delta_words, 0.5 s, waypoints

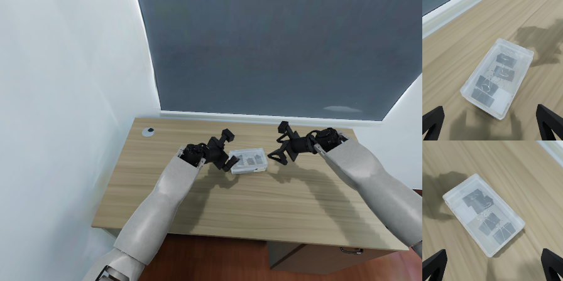R 258 671 508, -59 70 40, 57 1 82, 89. L 75 680 492, 66 58 48, 58 1 -81, 89. Base. Camera 841, 0 77 63, 100 0 0

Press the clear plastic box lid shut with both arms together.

done
